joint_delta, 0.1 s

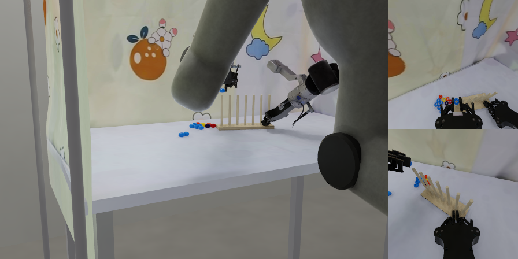R joints 5 15 -16 -95 18 42 -5, 531 -154 22, 78 19 -60, 24 -97 1, 3. L joints -37 7 39 -82 -39 53 18, 588 -24 135, 70 -36 -61, -46 -89 0, 16. Camera -563 626 271, 88 -42 -20, -43 -90 0

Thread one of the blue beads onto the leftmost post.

R500498498504501504500500 L498501506508499493500485
